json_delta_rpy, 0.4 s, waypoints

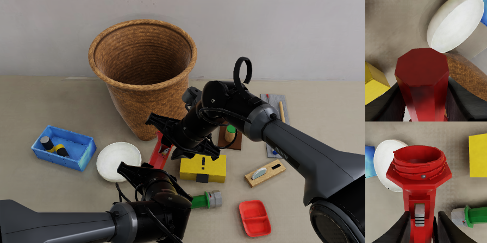R 356 9 158, 11 46 -88, -22 -85 -48, 25. L 319 49 114, 69 24 -68, 19 85 50, 34. Camera -15 -27 723, 63 1 -78, 2 -100 0

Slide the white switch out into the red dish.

{"right": {"position": {"x": 2.5, "y": 1.8, "z": 4.2}, "rotation": {"roll": 0.0, "pitch": -1.3, "yaw": 0.0}, "grip": 0.04}, "left": {"position": {"x": -0.1, "y": 0.1, "z": 0.0}, "grip": 0.00}}
